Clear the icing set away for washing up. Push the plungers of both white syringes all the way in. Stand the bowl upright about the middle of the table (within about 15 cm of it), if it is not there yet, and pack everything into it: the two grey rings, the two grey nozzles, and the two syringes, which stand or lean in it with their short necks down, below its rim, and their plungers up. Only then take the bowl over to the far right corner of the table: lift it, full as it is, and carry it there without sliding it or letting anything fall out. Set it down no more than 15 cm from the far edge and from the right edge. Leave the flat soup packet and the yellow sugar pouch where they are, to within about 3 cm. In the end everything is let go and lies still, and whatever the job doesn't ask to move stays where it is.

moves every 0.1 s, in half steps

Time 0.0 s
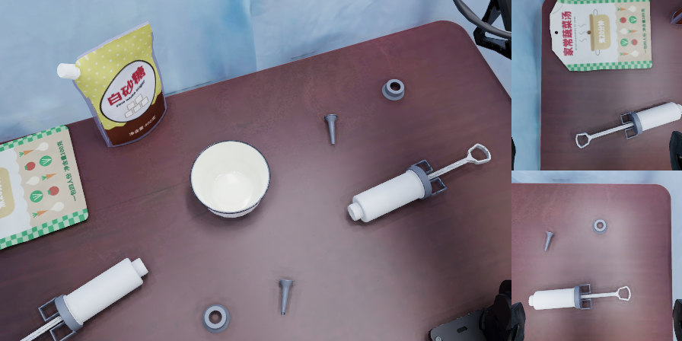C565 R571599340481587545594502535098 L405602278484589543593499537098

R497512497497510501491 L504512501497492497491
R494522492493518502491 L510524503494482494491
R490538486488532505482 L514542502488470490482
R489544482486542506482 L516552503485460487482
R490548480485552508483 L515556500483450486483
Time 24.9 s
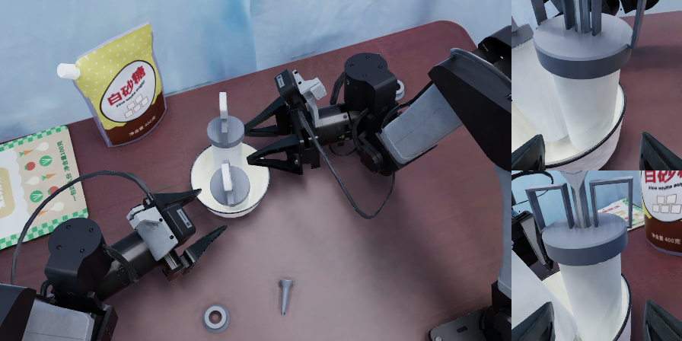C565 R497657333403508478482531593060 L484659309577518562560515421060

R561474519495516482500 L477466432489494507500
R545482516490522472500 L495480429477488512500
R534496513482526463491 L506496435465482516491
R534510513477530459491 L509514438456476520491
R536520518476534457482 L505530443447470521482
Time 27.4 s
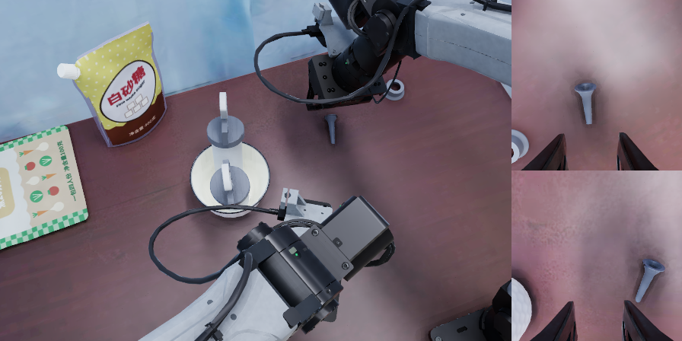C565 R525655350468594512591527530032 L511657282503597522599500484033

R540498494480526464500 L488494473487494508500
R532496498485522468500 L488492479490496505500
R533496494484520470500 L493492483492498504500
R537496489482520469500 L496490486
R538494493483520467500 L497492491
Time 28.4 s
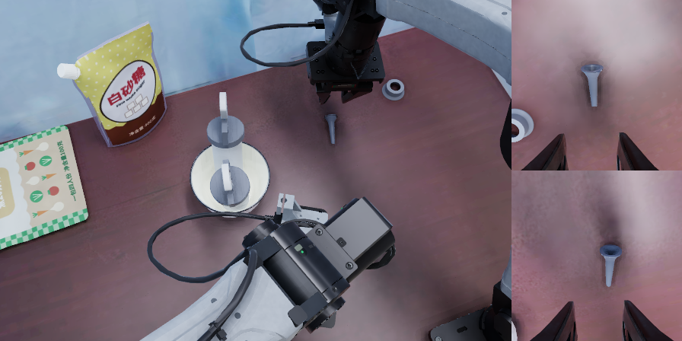C565 R530656353494600501600506506032 L509656279500599517599503486033

R519490485495502488500
R516488490497500491500
R514488490499500491500
R511490493498500493500
R508494494
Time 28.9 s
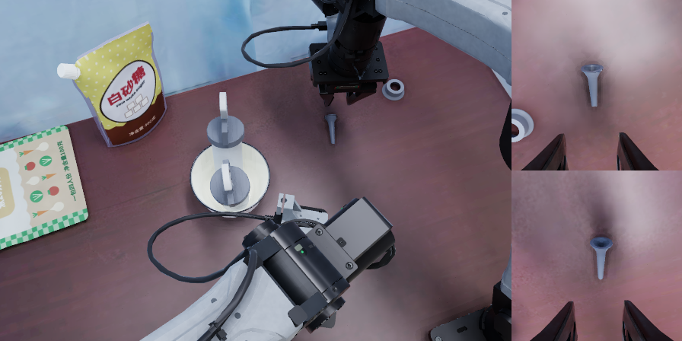C565 R531656352498600500600502505032 L509656279500599517599503486033

R505494497
hold
hold
hold
hold
R500526500 L501526503503498499500
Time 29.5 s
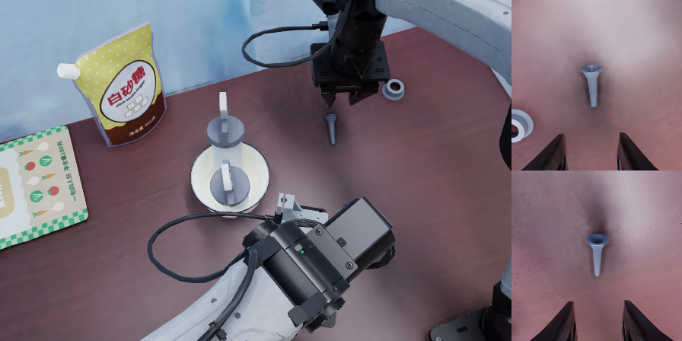C565 R532655352499600499600501505032 L510657279500599517599502486033

R498550499502504501500 L500550506502496501500
R499580497 L499576508500494500500
R498594499 L501588515500494500500
R494574506503504503500 L501568515
R491566510505502504500 L505554516
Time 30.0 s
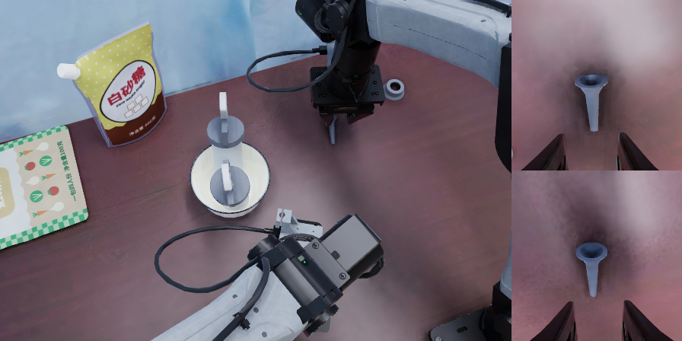C565 R533667350500600498600500503032 L510670279499599516599503487033

R490558512505502504500 L505544518503496497500
R494556506 L503542518
R495554503 L496544513
R497540501 L493530510
R497526501 L493518508
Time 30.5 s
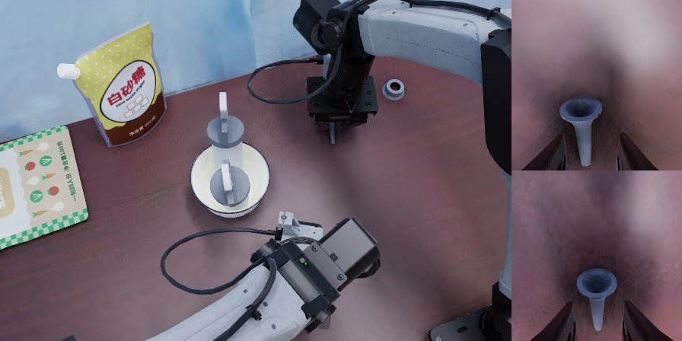C565 R532674351499600499600501503032 L511676281500599517599502487033

R497518501 L494510506
R499516497 L492508504
R501516496 L489510503
R502514494 L489510503
R501510496498500499491 L489508501499498502491
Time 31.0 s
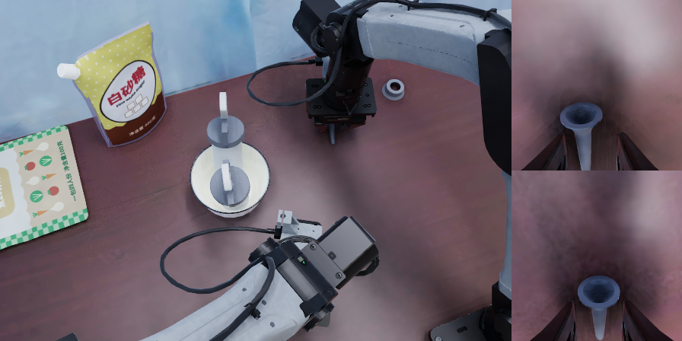C565 R532676351499600500600501502032 L511676282501598518599501488033

R501506498500500500491 L494506500499498502491
R498502499500500500482 L496502499500500500482
R498500499500500500484 L500500500500500500484
R500498500500500500487 L500500500500500500487
R500498500500500500491 L499498502502500501491
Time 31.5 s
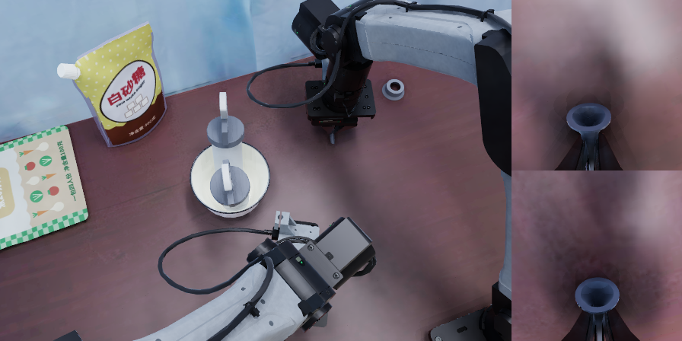C565 R532676351499600500600501503008 L510677281500599517599502488007

R500498500500500500492 L499498502502500501494
R500498500500500500495 L500498500500500500495
R500498500500500500495 L500498500500500500495
R500478500 L499478502
R500458500 L500458500
R500430500 L500430500
R499404504 L503402503
R499396502 L503392503
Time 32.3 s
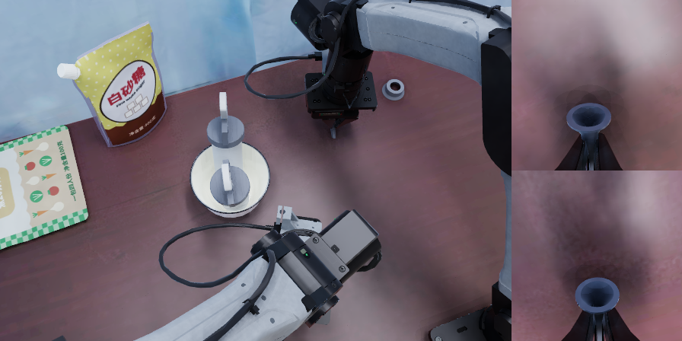C565 R532671352500600498600500503008 L510671282499599516599503488007

R503394499 L499394502
R504420493 L495426496
R507446492 L492454493
R507466490 L492472493
R504472495 L496474499
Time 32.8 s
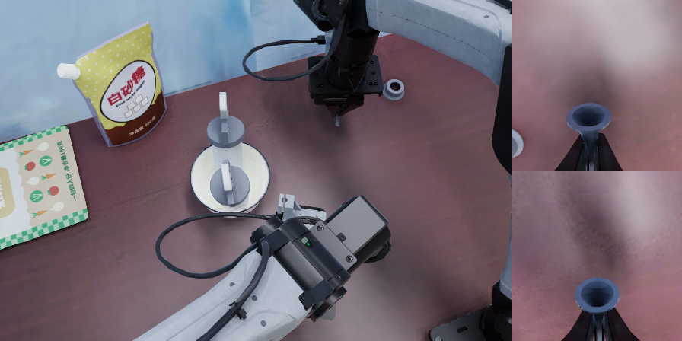C565 R532663351500600498600500503008 L510663281498599516599503488007

R503472499 L499472502
R500472500 L503472503506500495494
R499472502 L505476506506500495494
R499478504 L503486503
R499486504
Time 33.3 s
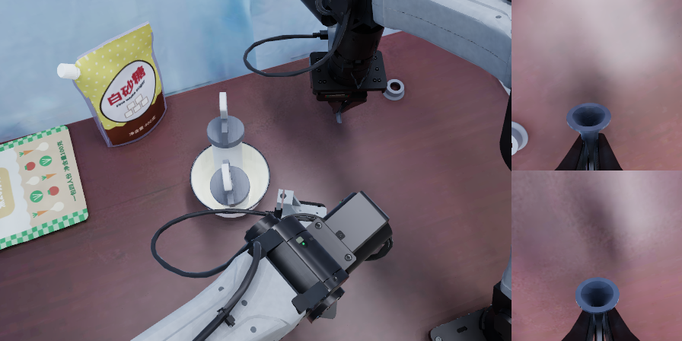C565 R532659351499600499600501503008 L510659282500598518599502488007

L500504500
L500504500
L500504500
L500504500
L500504500
L500504500
L500504500
L500504500
L500504500
L500504500
L472500489
L446494479
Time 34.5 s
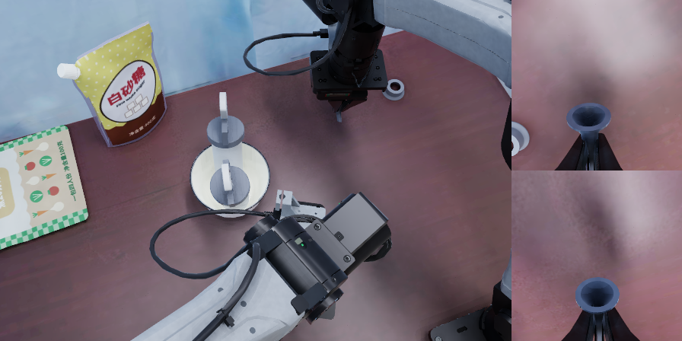C565 R532659351499600500600501503008 L508660281499598517599503489007

L445492476
L441478481
L436478482
L418484474
L439488481
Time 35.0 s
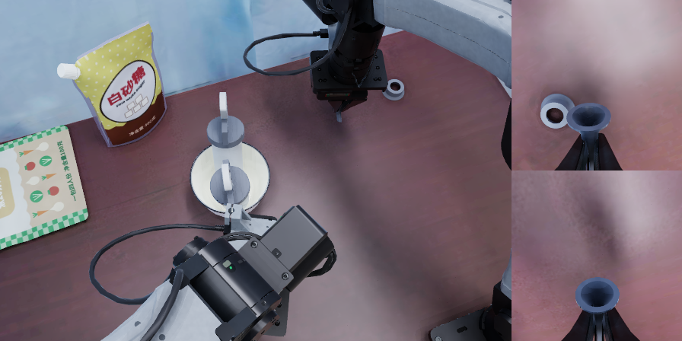C565 R532659351499600500600501503008 L494657276499598518600503491007

L441486481
L435490481496506499494
L416490475496506501494
L438490478496506499494
L438492483494508498494
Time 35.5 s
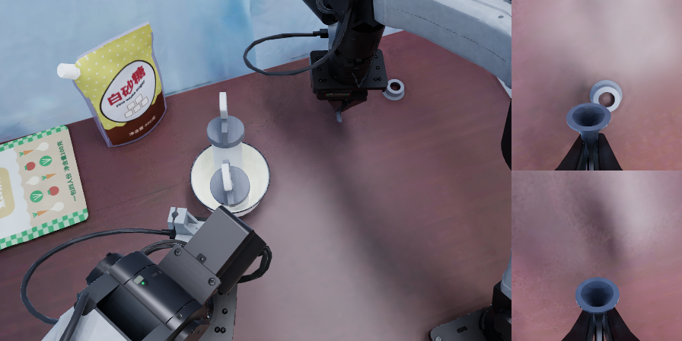C565 R532659351499600500600501503008 L481653275499598520600503492007

L435496488494508498494
L417498490494508500494
L441496488494510498494
L453486470493510496494
L454478454492510493494
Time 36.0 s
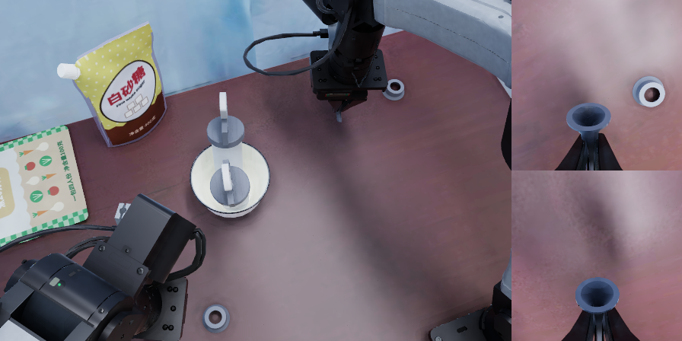C565 R532659351499600500600501503008 L467651275499598521600503493007

L463480452492508493494
L473472466486504483494
L489470482482500471494
L507480519479498466494
L530486550484500464494
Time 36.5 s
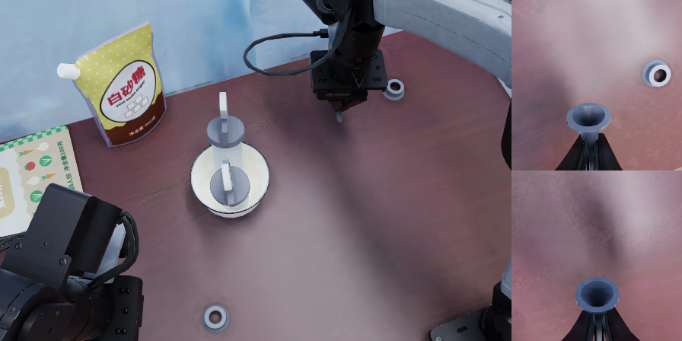C565 R532659351499600500600501503008 L460645272506598516600494498007

L548500568484502464494
L543504551490504472494
L543500558496502473494
L544498566498502472494
L547502584495500471494
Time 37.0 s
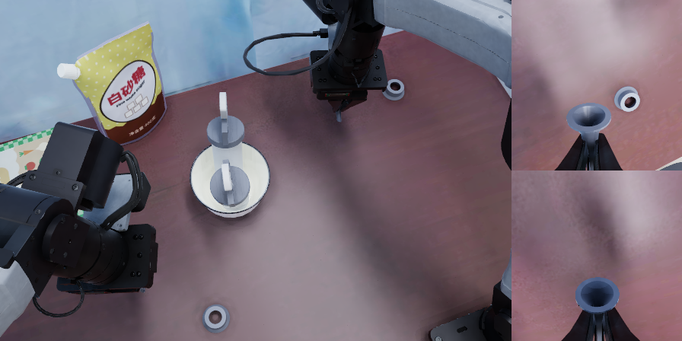C565 R532659351499600500600501503008 L466647286520598508598479502007

L538504565495500475494
L540504565497500476494
L542502566497500476494
L546506582495498475494
L538508560494498479494
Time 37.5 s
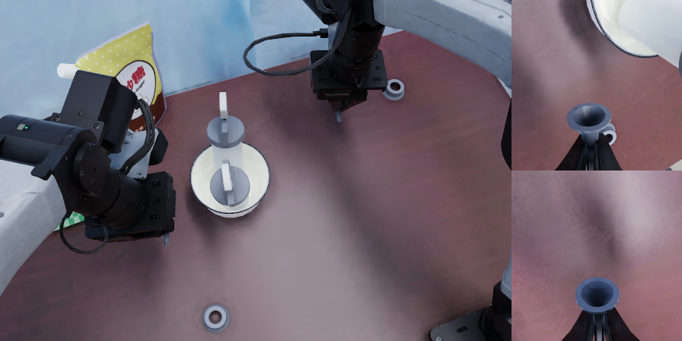C565 R532659351499600500600501503008 L471648299528596507596471504007

L536510560494498479494
L538506560494496479494
L538506566494496479494
L535510555494496479494
L526508531493498483494
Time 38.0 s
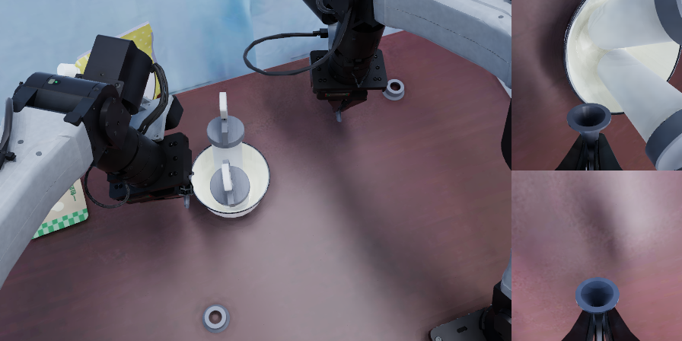C565 R532659351499600500600501503008 L476651313536593507593464506007

L523504526493498483494
L521502526494498486494
L521504526494498486494
L519508519492500487494
L518508516492500487494
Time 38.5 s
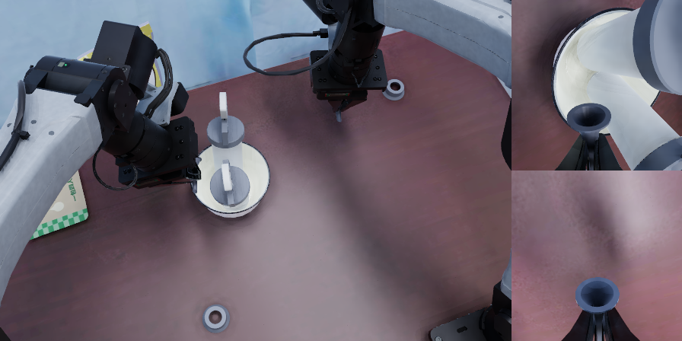C565 R532659351499600500600501503008 L479651318539592507592461508007

L517508514493500487494
L515506513493500487494
L517506514493500487494
L515504513493500487494
L513506506493500489494
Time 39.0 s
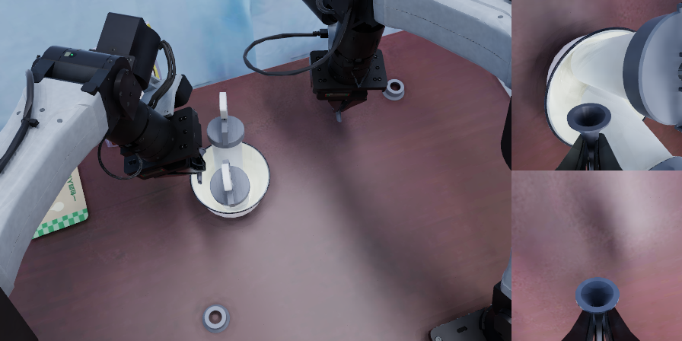C565 R532659351499600500600501503008 L480652322541591507591459508007

L511506499492500491494
L509504499494500492494
L509504499494500492494
L509504499495500490494
L509506499496500492494
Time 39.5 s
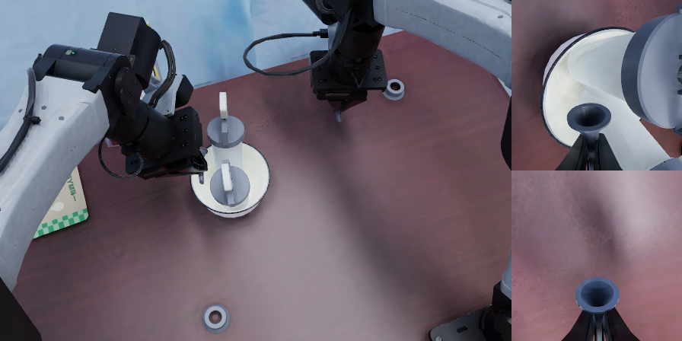C565 R532659351499600500600501503008 L481652321542591506590457509007

L507504498497500495494
L504502499
hold
hold
hold
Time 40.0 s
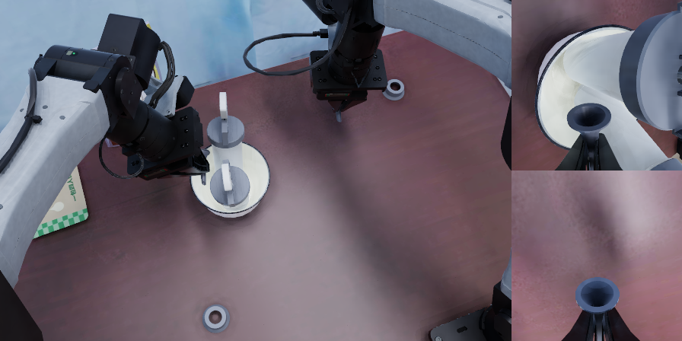C565 R532659351499600500600501503008 L481652321544589504589455510007

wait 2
L499522502
L501542504
L502556501
L504562501
L504552501
L505540504
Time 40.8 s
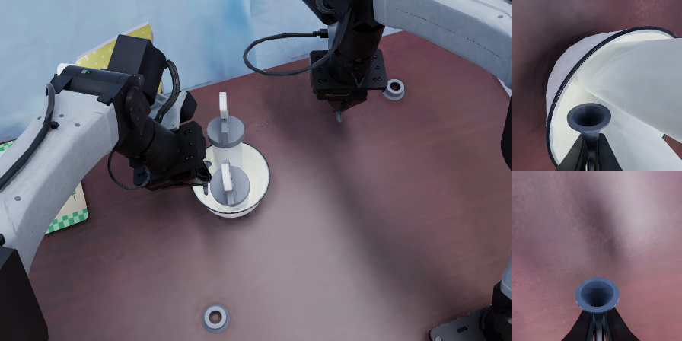C565 R532659351499600500600501503008 L481662321544590503589456511007

R478496483496498511493 L503524503
R458492466491498520493 L503514503
R437486447488496532493 L502510501
R426480430484496537493 L501510496
R427472431486498538493 L500510494
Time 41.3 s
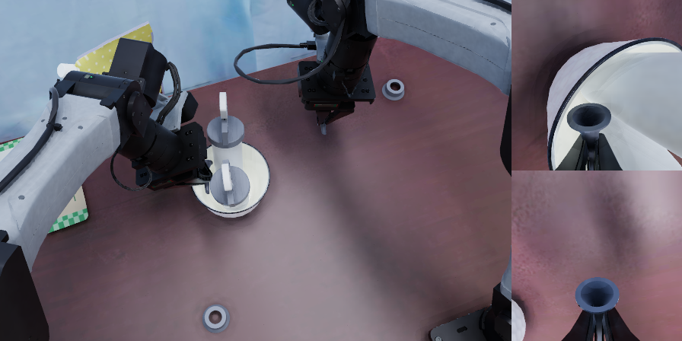C565 R524660345488599493599512504008 L481663322545589505589455510007

R426462435487500542493 L500510494
R424460436488500544493 L499506496
R429462440487500542493
R424462436487500542493 L501502498500500500514
R420462435486498544493 L501502498500500500508
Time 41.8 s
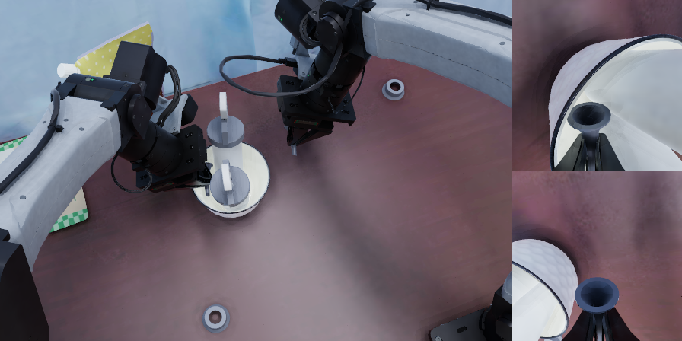C565 R512656334468593484594533503008 L482664322545589505589455510013

R426462437487498542493 L501502498500500500505
R425460439486498544493 L497502497
R426458441486500544493
R444464457491500535493 L492474498
R464466474495500523493 L490448497
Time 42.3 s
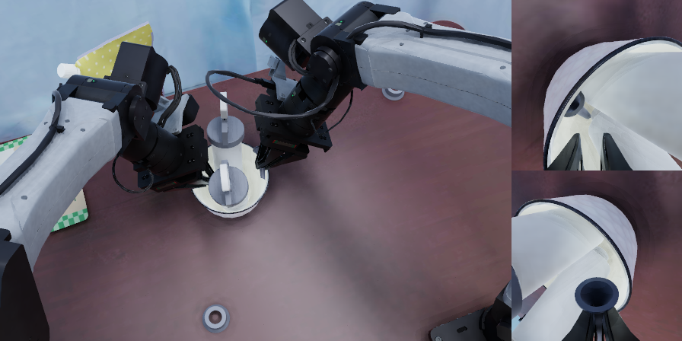C565 R501654324451584476586550501008 L482664321545589504589455511015

R480470490499502516493 L483424482497500503500
R490474493500502513493 L480406471500500506500
R492476491501500511493 L473414445499498508500
R495476490501500511493 L467424426501496511500
R497480491499500508493 L465442418498494512500
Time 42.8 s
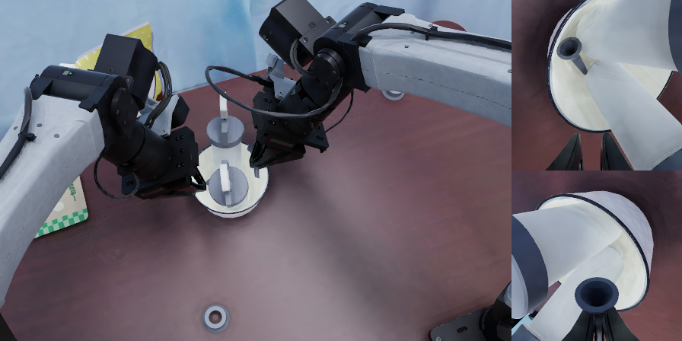C565 R500652324447582477584554500008 L479654313541591501590459513015

R495488494 L465458413496492513540
R497498497 L466466416495490515540
R499504497 L468468416495490515523
R501504498 L470466417495490515500
R501504498 L473468414495490517500
